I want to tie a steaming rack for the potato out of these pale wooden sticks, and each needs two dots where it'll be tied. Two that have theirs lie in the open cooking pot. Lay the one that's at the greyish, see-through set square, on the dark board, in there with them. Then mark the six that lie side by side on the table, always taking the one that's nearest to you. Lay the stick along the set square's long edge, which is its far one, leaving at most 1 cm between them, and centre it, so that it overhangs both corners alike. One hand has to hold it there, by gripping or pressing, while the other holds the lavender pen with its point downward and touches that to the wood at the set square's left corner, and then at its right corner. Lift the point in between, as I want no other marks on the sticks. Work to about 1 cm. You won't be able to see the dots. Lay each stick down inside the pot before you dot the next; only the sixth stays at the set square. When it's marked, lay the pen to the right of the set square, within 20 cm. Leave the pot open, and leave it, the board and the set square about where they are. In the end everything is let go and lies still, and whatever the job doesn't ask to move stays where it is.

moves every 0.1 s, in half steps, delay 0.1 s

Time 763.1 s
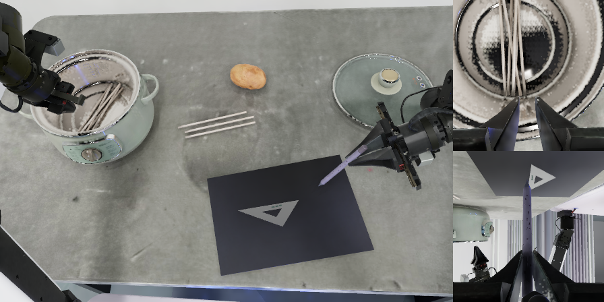C560 R546647329410542485516499401009 L417640359512596525590499457015

L569492513508528495500
L559496508504526496500
L559498510504526496500
L565500509504526498500
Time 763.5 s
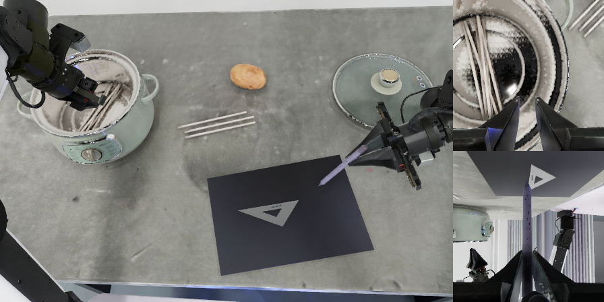C560 R546647329410542485516499401009 L428640361519595525583498444015

L579500510504530498500
L549498511504520498500
L547500511504518498500
L561502512504522498500
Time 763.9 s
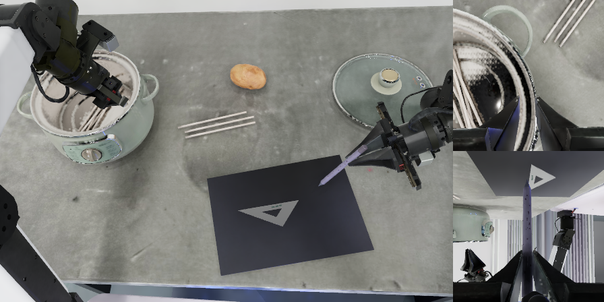C560 R546647329410542485516499401009 L439640362524594523574498433015

L579502512504528496500
L557500510504520496500
L553504508504520498500
L565508511504526498500
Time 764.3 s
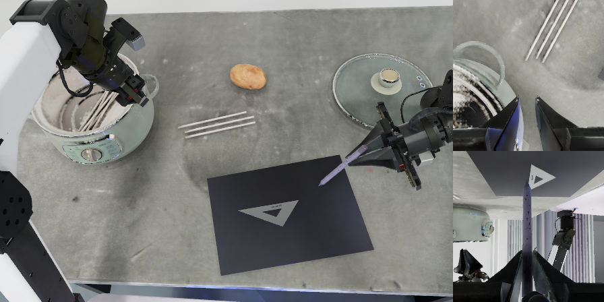C560 R546647329410542485516499401009 L451641364528594521564497423015

L575512511504530496500
L573516509504528496500
L571518511504526498500
L571520511504524498500
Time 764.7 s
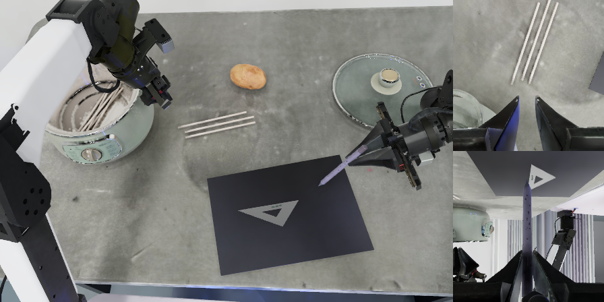C560 R546647329410542485516499401009 L465645366533593516550497413015

L565532509504522496500
L561542510504520496500
L561548512504520496500
L545534507504516498500
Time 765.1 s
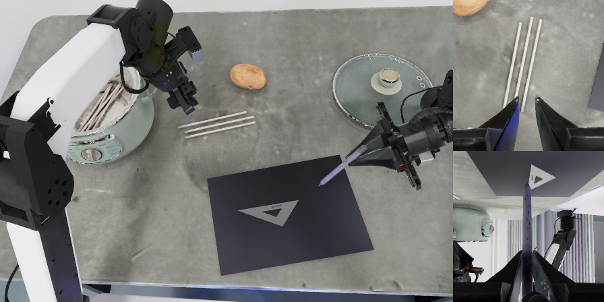C560 R546647329410542485516499401009 L477652367536592513538498408015

L534540506504518498500
L533548508504518496500
L534556506502520496500
L532546504502518496500
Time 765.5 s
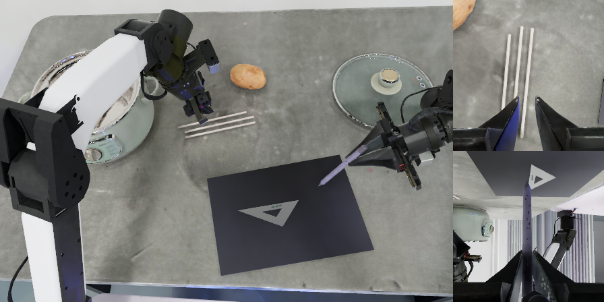C560 R546647329410542485516499401009 L483661368538592509529498404015

L520524503504512498500
L512522501502508498500
L508524501502506498500
L508528501
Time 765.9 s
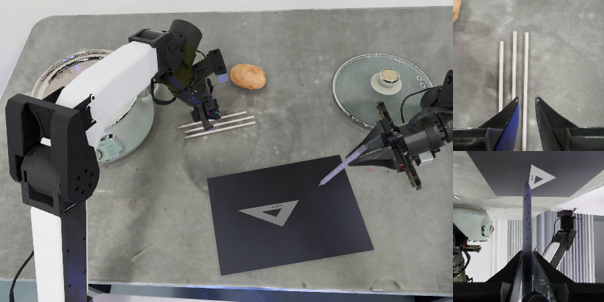C560 R546647329410542485516499401009 L485666368539592508524499403015

L506524502
L506518502502504498500
L508516499
L508516499
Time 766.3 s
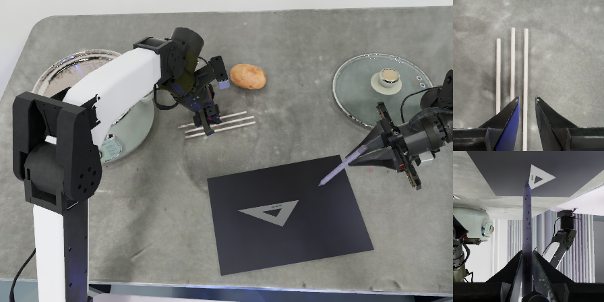C560 R546647329410542485516499401009 L486670368540591508523499403015

L508518499500506498500
L506516500
L504510500
L504502502
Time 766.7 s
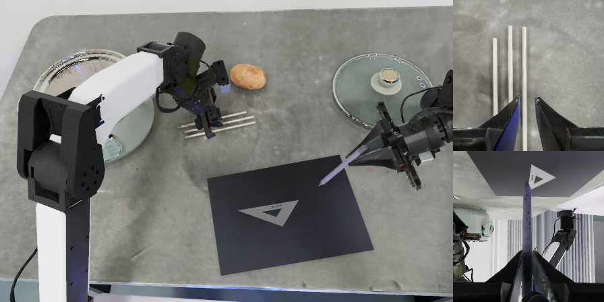C560 R546647329410542485516499401009 L486672368540591508521499402015

L504502500
L504502500
hold
hold
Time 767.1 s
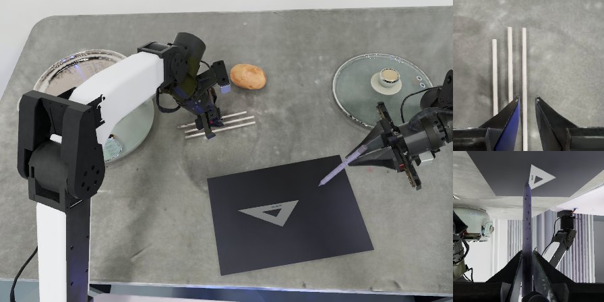C560 R546647329410542485516499401009 L487673368540591507521499402015

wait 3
L502512500
L502522502
L502526500
L502520500
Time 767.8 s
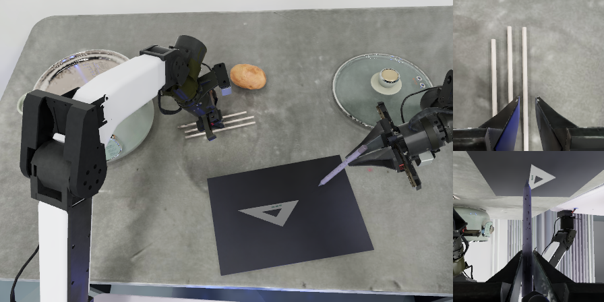C560 R546647329410542485516499401009 L487676368541591507520499402015

L502514500
L502514500
L500516500
L500512498
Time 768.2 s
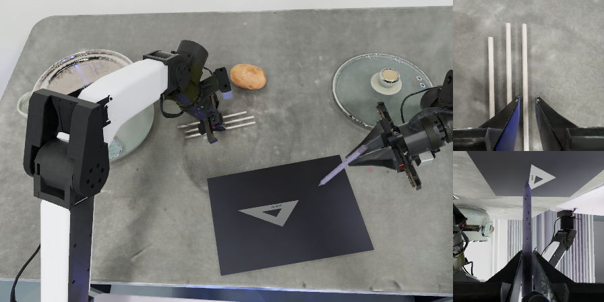C560 R546647329410542485516499401009 L487678369541591507520499402015

L500510498
L500510500
L500508500
L498506498
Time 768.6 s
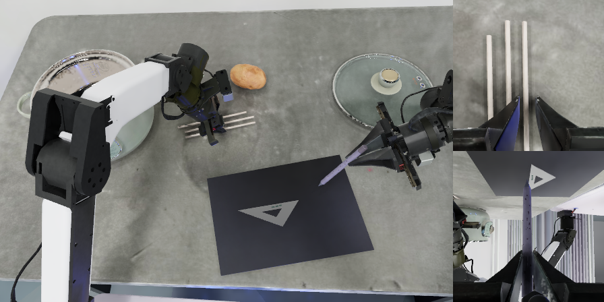C560 R546647329410542485516499401009 L487680369541591508520499402015

L498504498
L498502498
L498502496
L498502496
L498504496
L498504498
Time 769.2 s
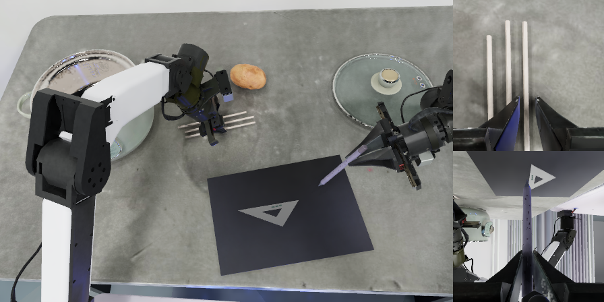C560 R546647329410542485516499401009 L488680369541591508520499402015

L498502498
hold
L498502498
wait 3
L498502498500498502485
L500502500500498502485
hold
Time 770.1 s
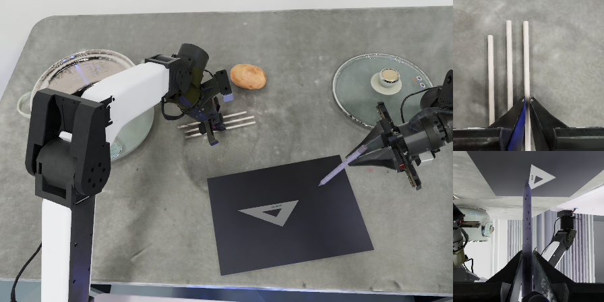C560 R546647329410542485516499401009 L487680369541591508520500402004

hold
hold
L500494498
L500486498
L507468485
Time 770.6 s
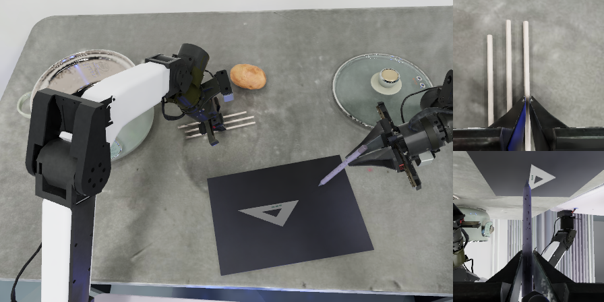C560 R546647329410542485516499401009 L487680368540591507521499402004

L516452475
L531452460506502496497
L539464451506502496497
L541476451506502496497
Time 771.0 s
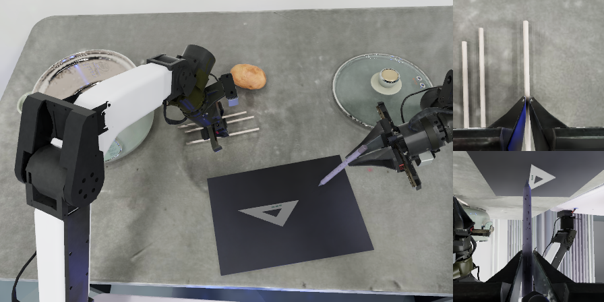C560 R546647329410542485516499401009 L491675358538592504519497402004

L541478453506502496497
L543478453508502493497
L543480453508500493497
L543480453508500493497
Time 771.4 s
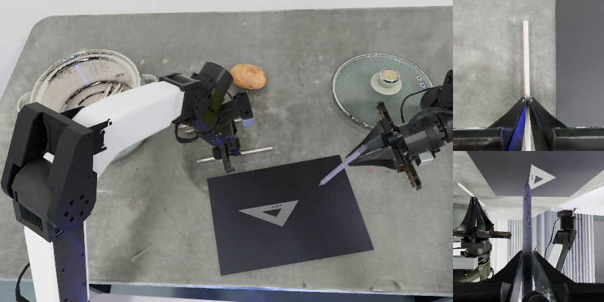C560 R546647329410542485516499401009 L498674345538592503517497401004

L543482453508502493497
L543482455508502493497
L545486455506500494497
L543488457506500494497
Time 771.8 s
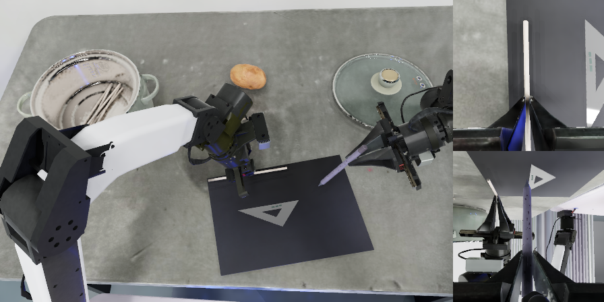C560 R546647329410542485516499401009 L504674333538592503514497401004

L537488463506500494497
L529486480508500493497
L523492490507498491497
L522498496505498492497
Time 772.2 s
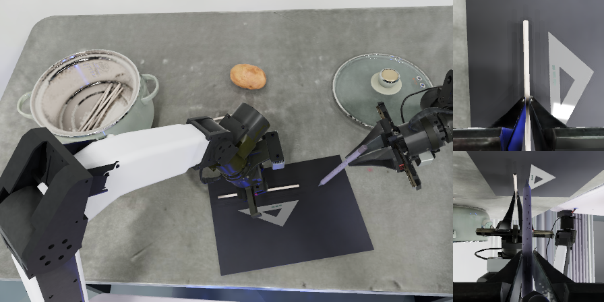C560 R546647329410542485516499401009 L508675325538593503513498401004

L522500496506498494497
L520500501506498494497
L516498503506498494497
L513496509506498494497
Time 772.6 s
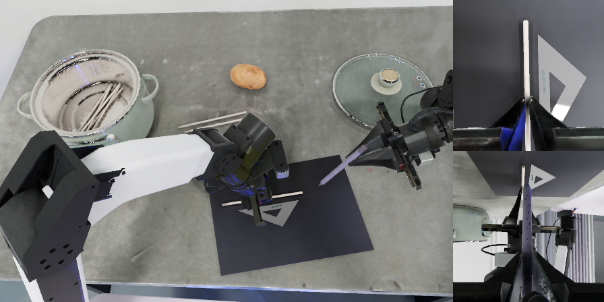C560 R546647329410542485516499401009 L510677323538593503514498401004

L513498511506500494497
L511500511504500494497
L511498511504500494497
L511496511505500492497
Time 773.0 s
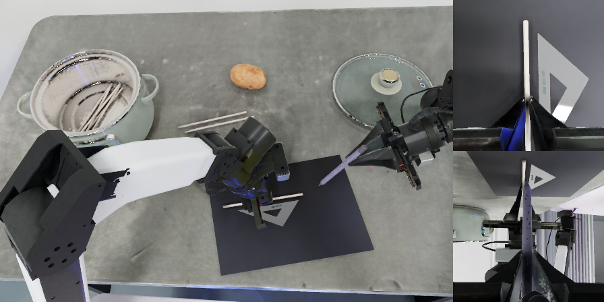C560 R546647329410542485516499401009 L510679323538592504514498401004

L509498509504500494497
L507496510504500496497
L507496510
L507496510
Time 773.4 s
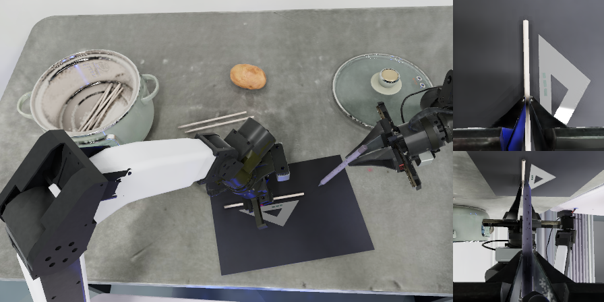C560 R546647329410542485516499401009 L511679323539592504514499401004

L507496510
L505496510
L505496510
L505496508
L504496506
L504496506
L502496506
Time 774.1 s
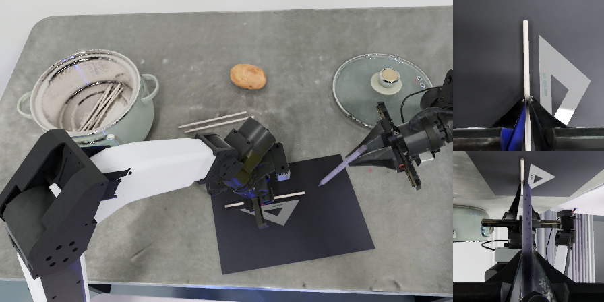C560 R546647329410542485516499401009 L511679324540592505514499401004

L502496504
L502496502
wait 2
L500498500500500498514
L500498500500500498509
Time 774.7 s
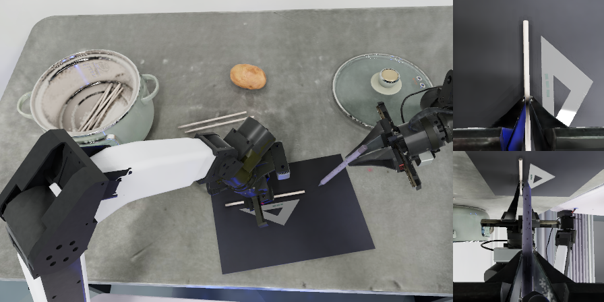C560 R546647329410542485516499401009 L511679324540591506514500401007

L500498500500500498505
hold
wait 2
L502492498
L502486500
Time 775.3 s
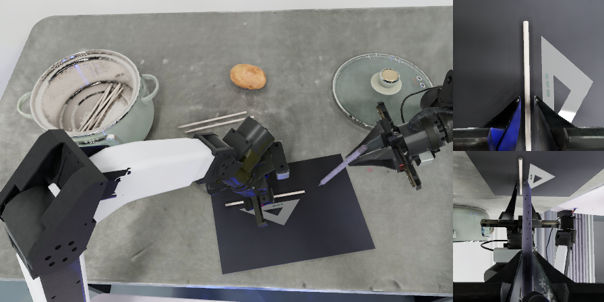C560 R546647329410542485516499401009 L511679324541591506515500401013

L476484496
L451488489500498502500
L435496489
L441500488
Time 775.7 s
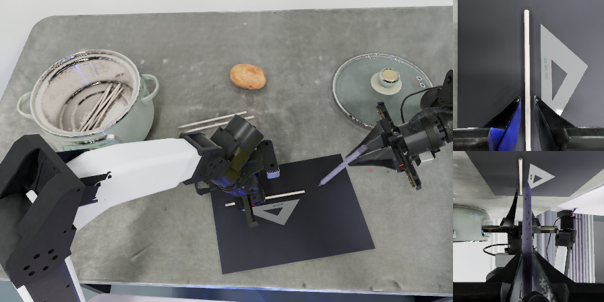C560 R546647329410542485516499401009 L504676323541591506516500401013

L449500492
L465500492
L471502494
L478504496
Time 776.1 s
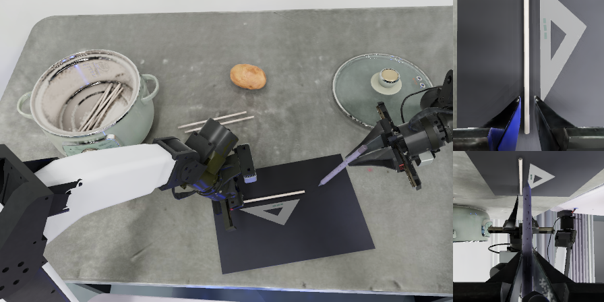C560 R546647329410542485516499401009 L495677322540591506516500401013

L482504495
L486502497
L486502497
L490506499
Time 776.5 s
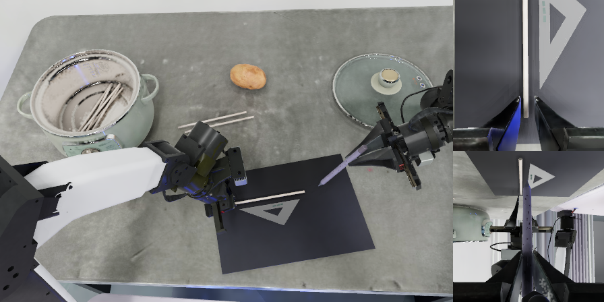C560 R546647329410542485516499401009 L492677321540591506516500401013

L494510498
L500510498
L500510498
L500506498
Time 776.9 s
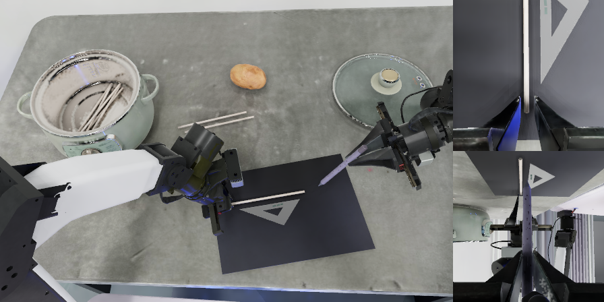C560 R546647329410542485516499401009 L491679321540591507516500401013

L500504498
hold
hold
hold
L500504498498500500487
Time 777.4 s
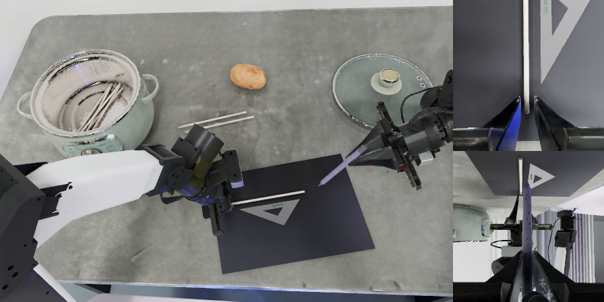C560 R546647329410542485516499401009 L491679321541591507515500401013

L500504498498500500487
hold
hold
R480502497 L500496500500500498500
R462502495 L500490500500500496497
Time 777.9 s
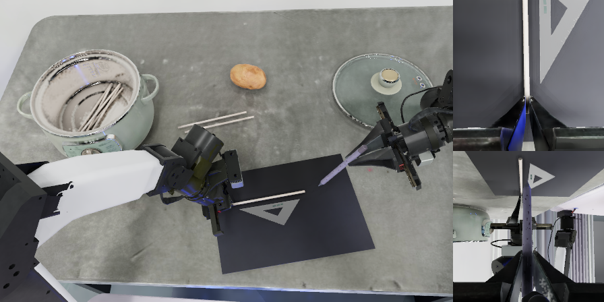C560 R545647329411542485516499401009 L491679321541591506515500401003

R439504494 L502488500
R429506495 L504488498
R424508497 L504490498500502498497
R452504501 L504490498
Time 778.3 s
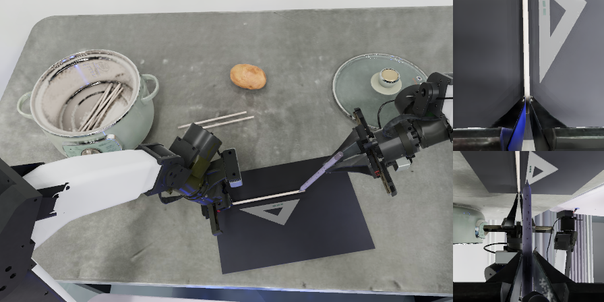C560 R532649326411542484517499402009 L491678321542591506515499401004

R454504503 L508494497
R442508498 L510496497
R423508495 L512498497
R450502502 L508498499
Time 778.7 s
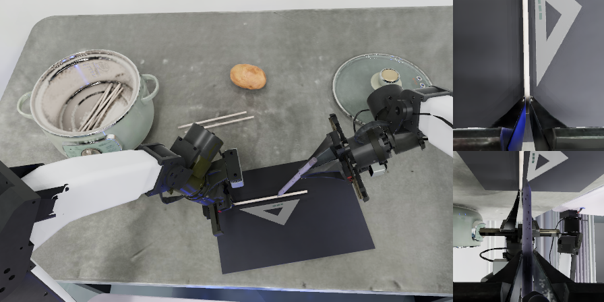C560 R521650325411543484517498402009 L492678320542590505514499401004

R458502505 L504500502
R458506503
R452506499 L502500502
R462506503
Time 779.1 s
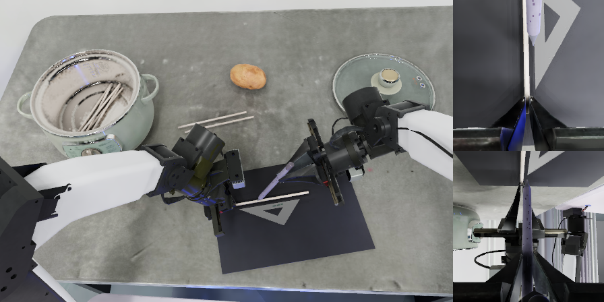C560 R512651324411542484517497401009 L493678320543590506514500401004

R470504504 L500500500
R478504504
R482506503 L500502500
R486508503
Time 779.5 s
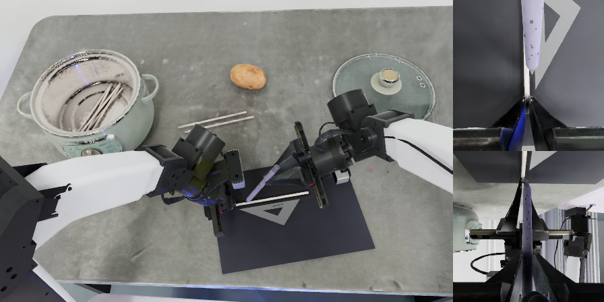C560 R508652323411542484516497401009 L493678320543590506514499401004

R486510503 L500502500
R486510505 L500504498
R492510505 L500504498
R496510504 L500504500500500502497
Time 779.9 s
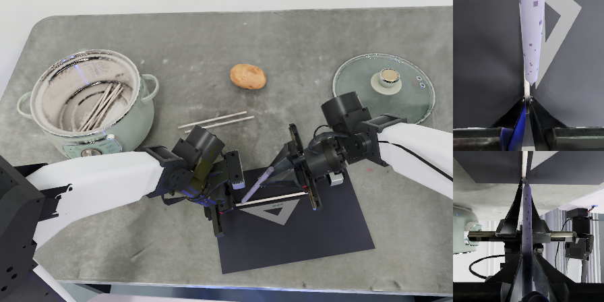C560 R506654323411542484516498401009 L493679320543590506514499401004

R498510504 L500504500500500504497
R498510504 L500502500
R498508504
R498504504
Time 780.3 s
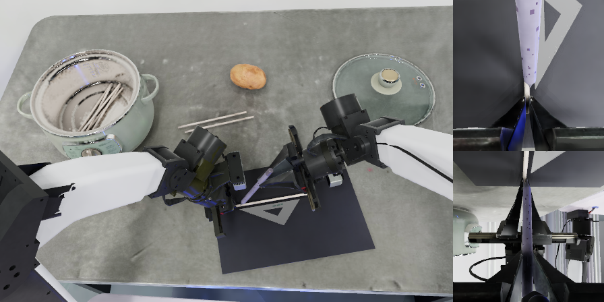C560 R506655323411542484516498401009 L493679320542591506514500401004

R498504504
R498504504
R498502504
hold
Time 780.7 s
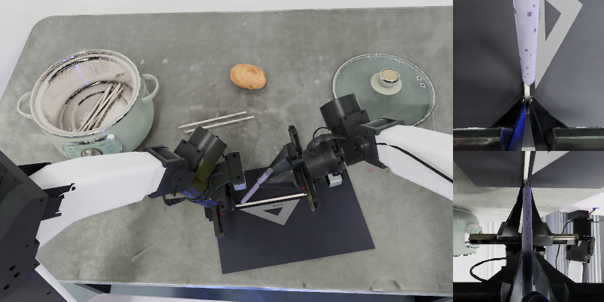C560 R506655323411542485516498401009 L493679320541591506514500401004

hold
hold
hold
hold
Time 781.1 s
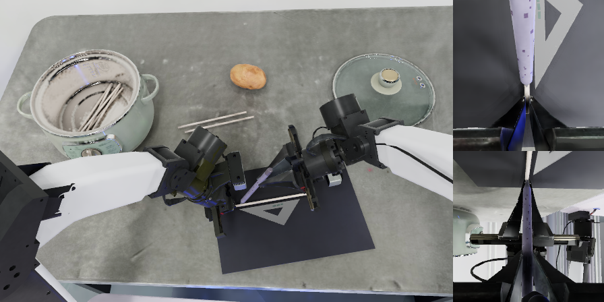C560 R506655324411542485516498401009 L493679320541591506514500401004

R500502500
hold
R500502500
hold
R500502500
R500504500
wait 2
R500502500
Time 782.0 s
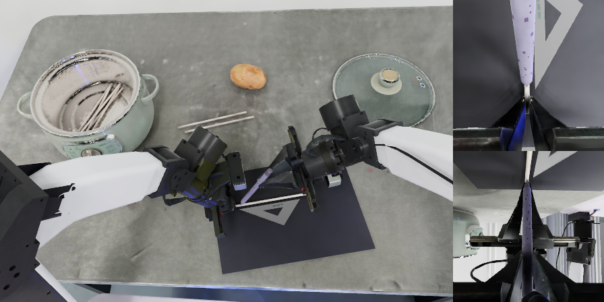C560 R506656324411542485516499401009 L493679320541591506514500401004

hold
R500502500
R502504500
hold
R502504500
R502504500
R502504500
R502504500
R502504500
R502504500
R502504500
R500504500
R500504500
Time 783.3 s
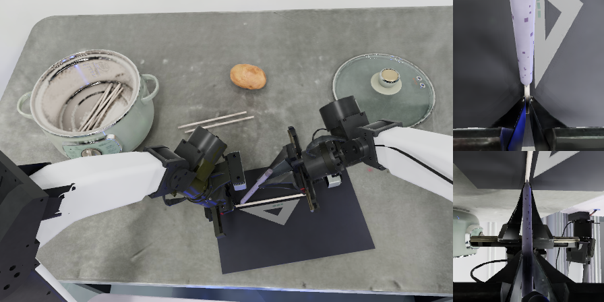C560 R506656324410542485516499401009 L493679320541591506514500401004

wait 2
R500492500
R500482500
R506474502
R512468501
R539470507
R561476512
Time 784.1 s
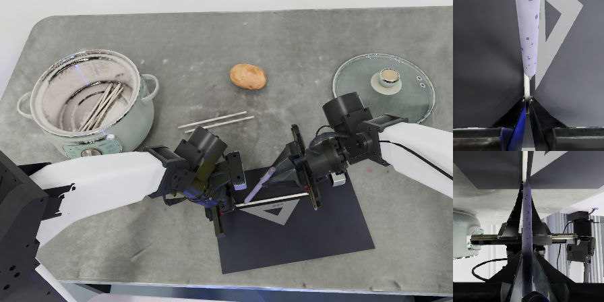C560 R509654324412544485515497401009 L493679320541591506514500401004

R559480506500496506491
R558484504500496506491
R562484504503496508491
R567484507503498508491
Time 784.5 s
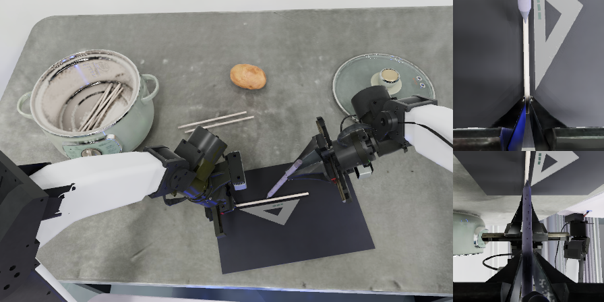C560 R525653327412545486515497401009 L493679320541591506514500401004

R540484501503496508491
R530486500503496508491
R530488504502498506491
R534490506502500506491
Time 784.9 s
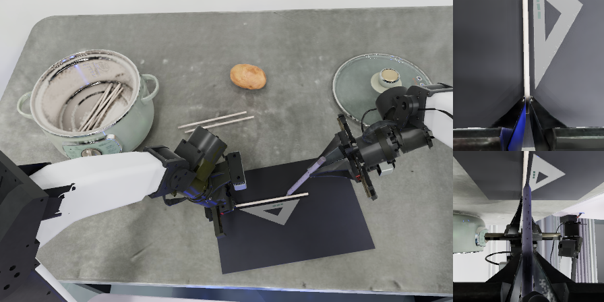C560 R531653327411544485516497401009 L493679320541591506514500401004

R528490504
R522492504
R512490503
R506494502
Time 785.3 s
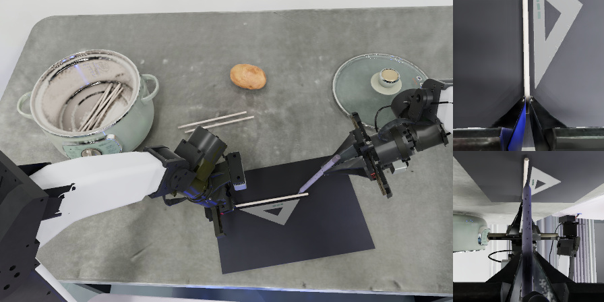C560 R536653328411543484516498401009 L493679320541591506514500401004

R504500504
R506504504
R504502504
R500498504
